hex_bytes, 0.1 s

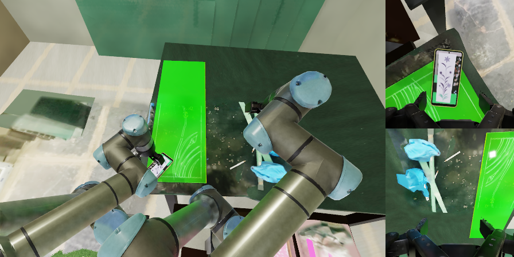R 265 569 442, 5 87 48, -100 2 7, 88. L -166 863 391, 3 100 7, -84 -1 54, 87. Camera 989, 2 84 54, 100 -3 0

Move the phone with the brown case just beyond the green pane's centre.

8008008008008008000008067D68E780E846845007
